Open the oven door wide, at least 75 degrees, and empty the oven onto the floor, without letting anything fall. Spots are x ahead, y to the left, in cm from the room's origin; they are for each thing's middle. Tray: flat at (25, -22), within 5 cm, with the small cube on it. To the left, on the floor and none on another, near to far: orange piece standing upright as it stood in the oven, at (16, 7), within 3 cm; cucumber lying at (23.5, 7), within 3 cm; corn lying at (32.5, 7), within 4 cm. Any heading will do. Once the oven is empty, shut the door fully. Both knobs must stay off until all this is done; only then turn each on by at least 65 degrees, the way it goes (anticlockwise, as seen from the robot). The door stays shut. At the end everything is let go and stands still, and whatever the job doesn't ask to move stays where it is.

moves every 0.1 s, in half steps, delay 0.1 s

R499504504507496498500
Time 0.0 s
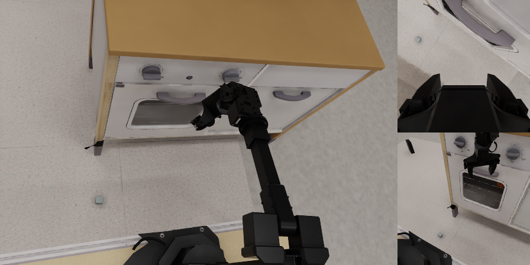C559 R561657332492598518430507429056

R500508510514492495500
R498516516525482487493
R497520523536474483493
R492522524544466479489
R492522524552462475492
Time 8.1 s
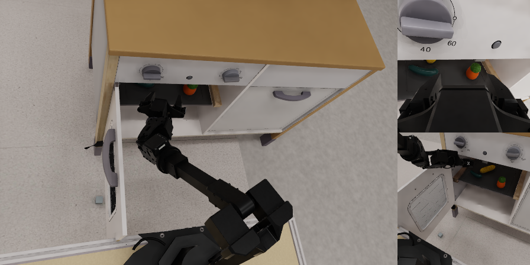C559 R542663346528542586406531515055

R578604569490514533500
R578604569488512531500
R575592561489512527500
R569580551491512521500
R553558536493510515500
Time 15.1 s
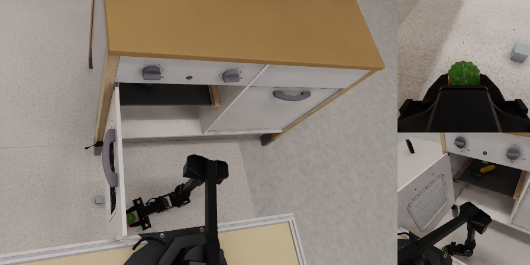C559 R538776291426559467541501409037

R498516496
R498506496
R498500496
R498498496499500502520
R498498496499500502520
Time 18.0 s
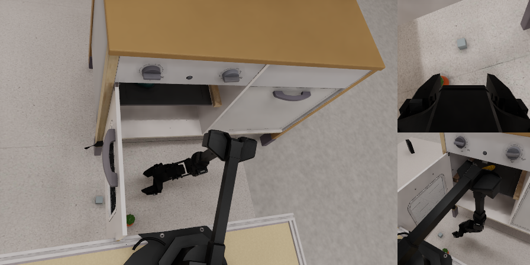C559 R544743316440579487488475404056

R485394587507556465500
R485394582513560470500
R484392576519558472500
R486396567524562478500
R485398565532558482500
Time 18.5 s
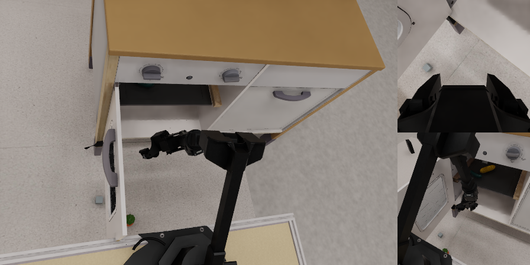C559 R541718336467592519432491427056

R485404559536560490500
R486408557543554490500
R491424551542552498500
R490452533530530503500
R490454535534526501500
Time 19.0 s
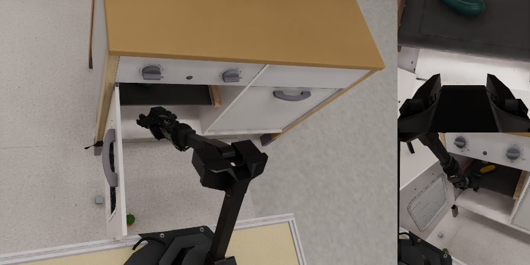C559 R539698351493581558405512472056

R495446559546542506500
R488442574554546512500
R481456586551538512500
R478480590543534513500
R482496582527528511500
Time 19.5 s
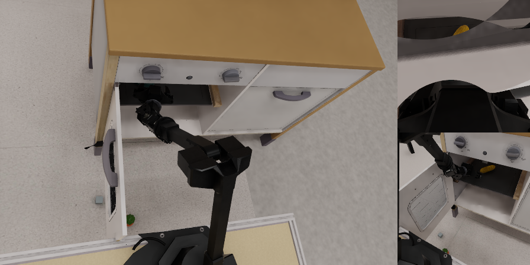C559 R536686368512552585401508509056

R483506573517522508500
R487510553508512503500
R490512533500506503500
R496506515
R499500507
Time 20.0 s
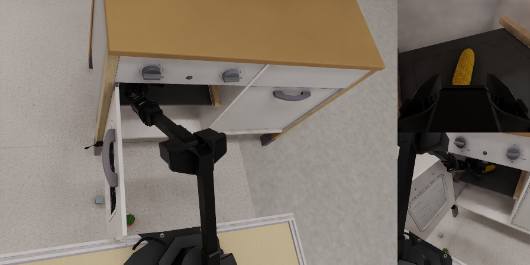C559 R532688382521544587403501523056

hold
hold
hold
R503500512
R506504525
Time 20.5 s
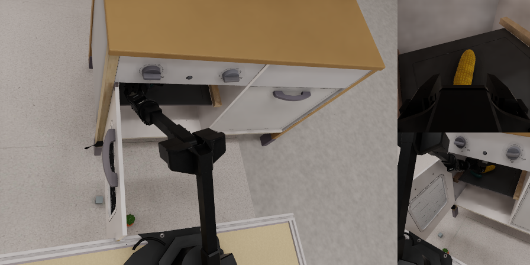C559 R532688382521544587403501523056

R512514540
R518524549
R526532545
R527534537
R522528524
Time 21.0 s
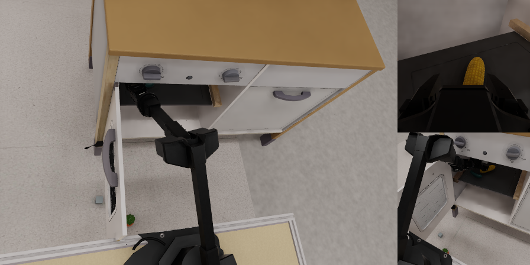C559 R533693393520544588402501522056

R513520515
R513508510502504501460
R511502506502504501460
R512500501500502500460
R510498503500502500473
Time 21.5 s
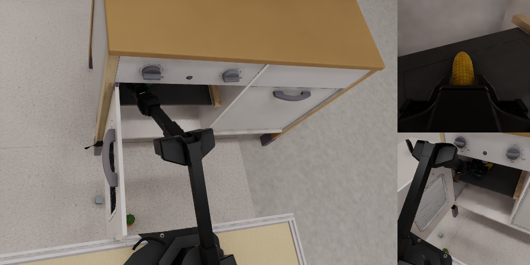C559 R533695394520544588402501522027

R512500501500502500474
R512498501502504501474
R510498503501502498474
R506498502
hold
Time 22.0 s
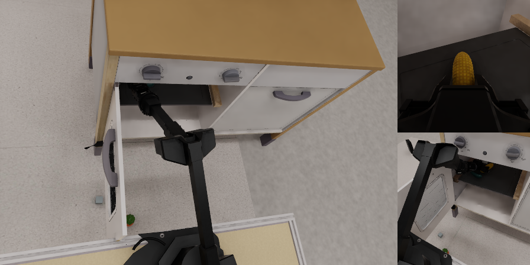C559 R534695395521544587403501523026

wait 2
R498492496
R499486492
R506472476503500490490
R510456465508500481490
R511444443508494471490
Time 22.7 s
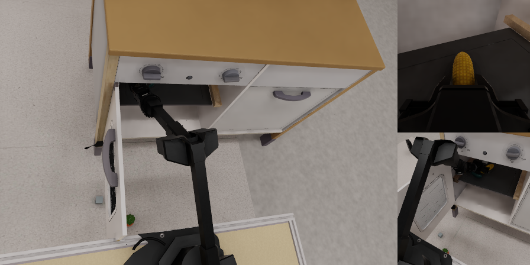C559 R537692391525541587403507525026

R509444426503488464490
R506462401487482465490
R506476388476478469490
R507494377458472475490
R506506375448470482490
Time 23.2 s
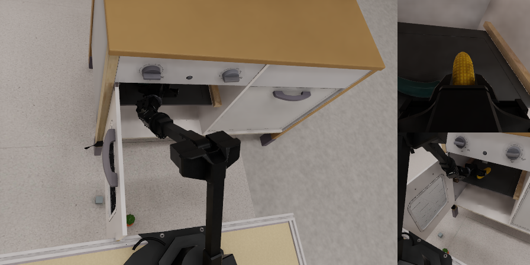C559 R543687366525549584407538506026

R501522384445468493490
R496540395440466499490
R490564419441462507490
R487578442445460515490
R491602463454458520490
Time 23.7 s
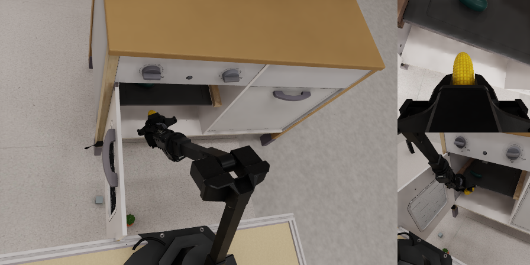C559 R540697343502582557415531458026

R487620477462458526490
R487630485475454529490
R487632487481462534490
R489636484491464534490
R493636479501464534490
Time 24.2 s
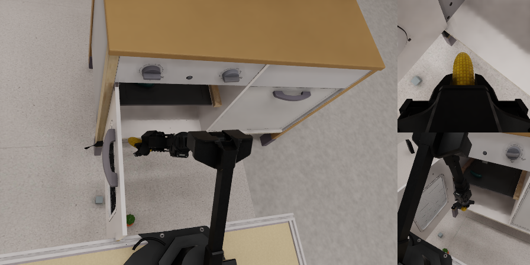C559 R535730337459588524443496418026

R494638472509474535490
R492636471516476535490
R493632464518480529490
R494624462520486526490
R496604466515492519490
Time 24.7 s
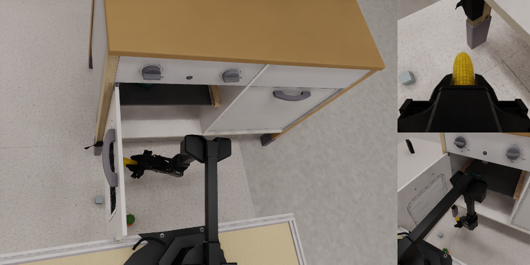C559 R532761332431568523465497406026

R498588470511496511490
R499562484508498506490
R499544492
R500526497
R498516496
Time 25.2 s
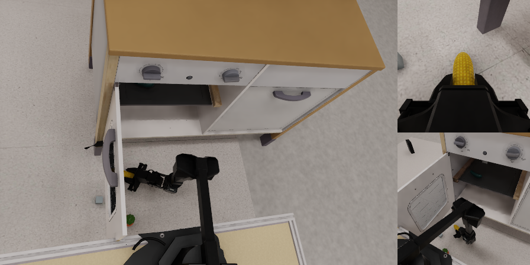C559 R532776329427563527466501406026

R498510496499498502525
R500504497499498502525
R499504494500498500520
hold
hold
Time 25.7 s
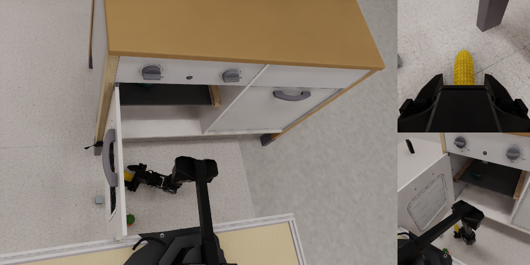C559 R532776329427562527466501406050

hold
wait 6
R504488505
R509478512503500500500
R517464511
R525454507
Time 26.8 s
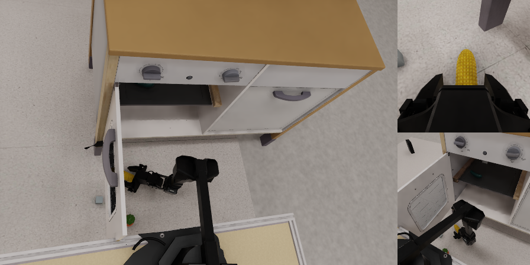C559 R533775328426563526467500406050

R528434504502500504500
R528420504501498508500
R523400513503498512500
R520390520503496515500
R515378527506492518506
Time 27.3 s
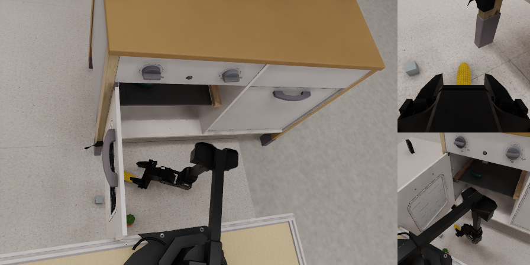C559 R538755328420556523471499404050

R511370534507494521506
R509370537507494521500
R507370536508492519500
R509372535508492516500
R507372533508492516500
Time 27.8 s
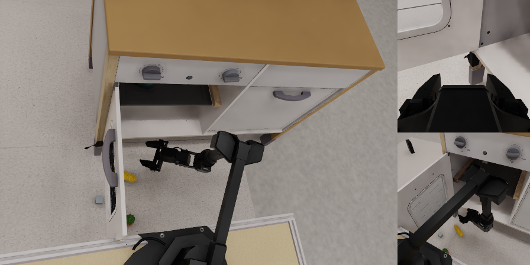C559 R539727335411541519479498402055

R505374539509494515500
R505376542509494512500
R501386554508496509500
R497400566509500507500
R492420569509500502500
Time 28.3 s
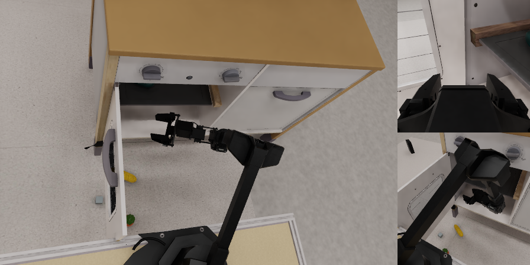C559 R540697347406528517482499402055

R487434569507502501500
R482458552507500501500
R482474536506500499500
R487486520
R491492508
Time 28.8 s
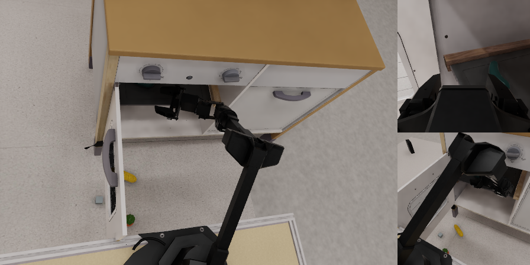C559 R539688358406528519481503402055

R493494502
R493496502
R493494502
R493494502
R494496501
R496500499
hold
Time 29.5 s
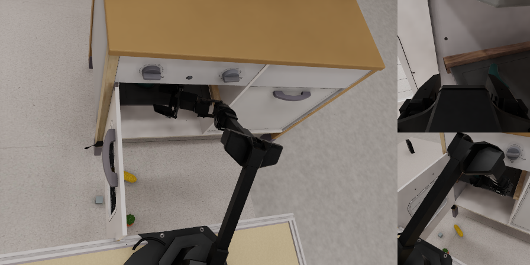C559 R538687358406528518482503402055

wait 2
R496500515498502499500
R492500529498502496500
R479508552499504489500
R467524565494504485500
R458538554494500485500
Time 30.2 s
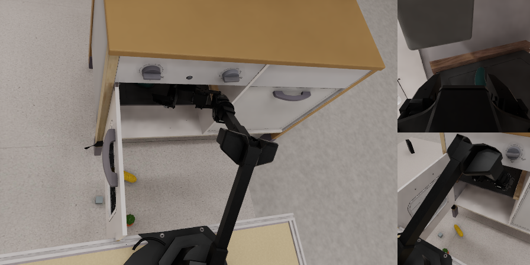C559 R535686369408532521478501403055

R453546537497498485500
R460548519497498490500
R465542509
R479534504
R488524503
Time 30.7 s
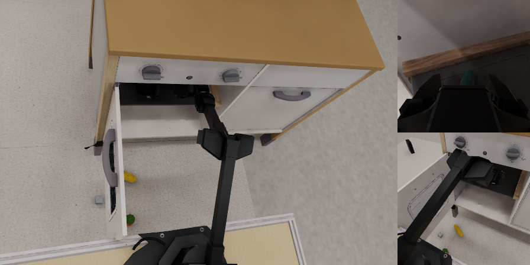C559 R525695374410538519479500402055

R495512504500500497460
R499508502500500497460
R502506501501500498460
R502506501501502498478
R500506500500500497480
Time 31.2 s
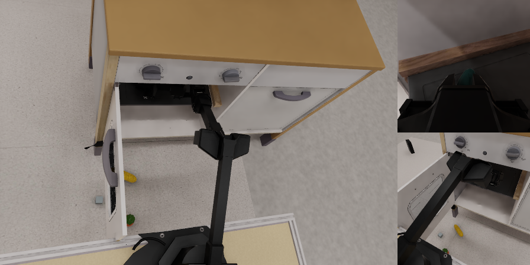C559 R524696374410539519479500402021

R502506501500500497480
R502504501501500498480
R501504498
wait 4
R507496498
R512490494
R523478477500496500490
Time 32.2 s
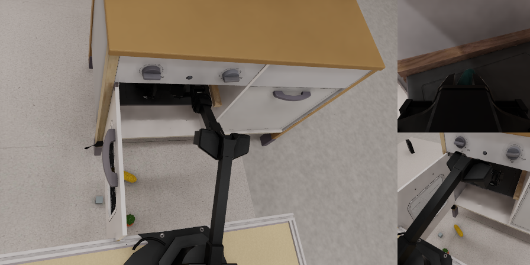C559 R525696374410539520479500402021

R535472459500492503490
R544472430500488503490
R549470411503484502490
R539492398503482500490
R528516392501480498490
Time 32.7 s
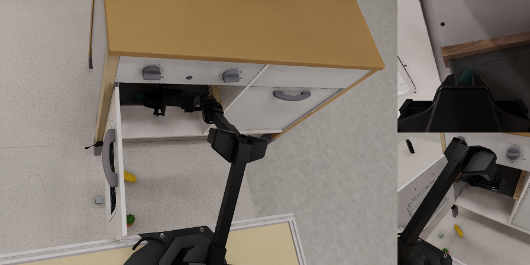C559 R532695358409540509491502400021

R516550401498482499490
R512574413497484498490
R508592428496488495490
R505612428493492492490
R503618434495492491490
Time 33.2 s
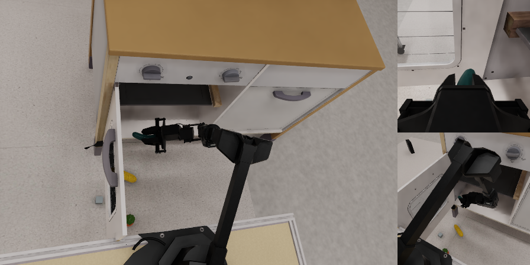C559 R534711336411545495508503400020

R500620434495492491490
R499620436497494490490
R498618440500494490490
R499616443500494490490
R497618442499494489490
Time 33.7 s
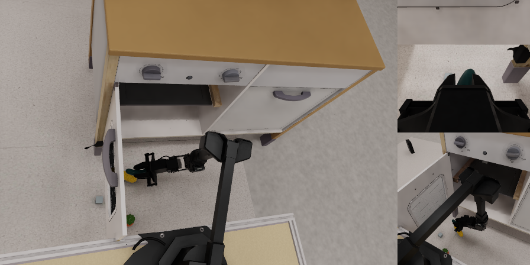C559 R536745318417555486517500401020

R496614446500496490490
R494610449502496491490
R495596464502500494490
R495584474501500496490
R497560488
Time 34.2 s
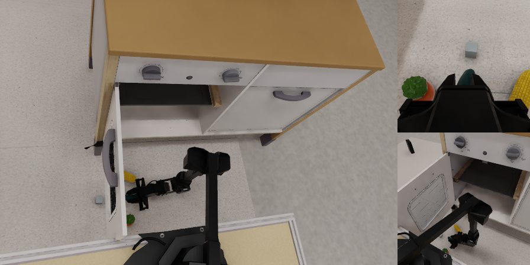C559 R535771306423561483522500402020

R497542498
R498524503
R498514503
R499506502500502500525
R500504500500502500525
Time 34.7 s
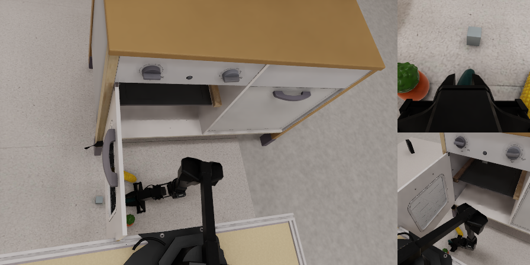C559 R535778307423562484521501402024

R498502499500502500519
R498498506
R497498508
R498498506
R499498504
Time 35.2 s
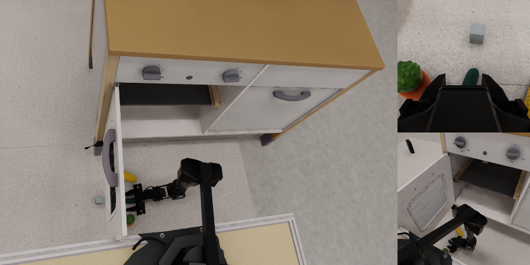C559 R535778306423562483521500402043

R499498504
R499498504
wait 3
R504488511
R511478519504500501500
R520462523507500501500
R528450519504502501500
R531432529515512504500
R529418541526518505500
R523408561539530502500
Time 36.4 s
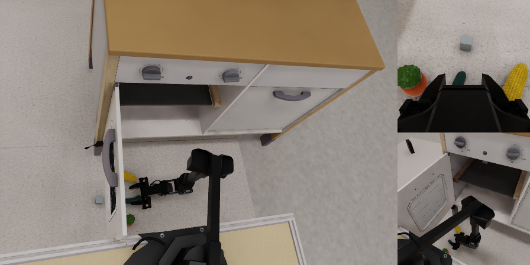C559 R539765311421560494517513402043

R518404575551536499500
R515400578558538494500
R516396581562540492500
R515396575563540488495
R513398568560538481495
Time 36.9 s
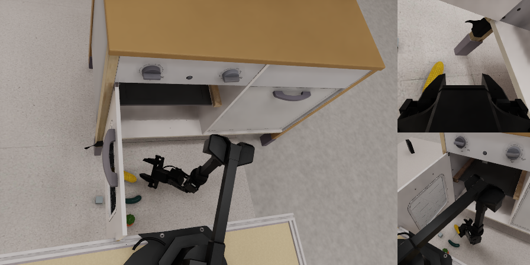C559 R543743331430554548489558419043

R510396561560536475500
R511394557560536475500
R512394553559536473500
R512394550559536470500
R507404543549532472500
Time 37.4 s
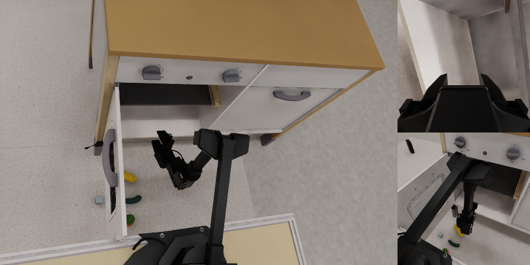C559 R549715349470521593489596474039

R503414538543528478500
R499438527531518483495
R500460520520512490495
R500478513511506496500
R498486506
